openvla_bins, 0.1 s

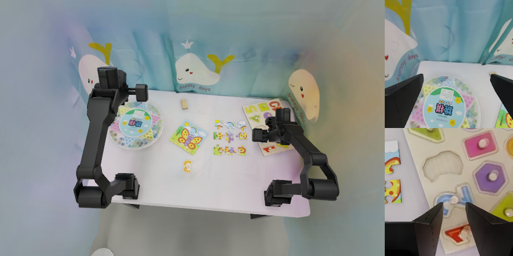R 367 48 998, 1 13 99, 100 6 -2, 29. L -257 -159 813, 1 -42 91, 100 3 1, 86. Camera 953, 1 -46 -89

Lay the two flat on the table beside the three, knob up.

128 128 132 128 128 127 84 128 128 128 128 128 128 255
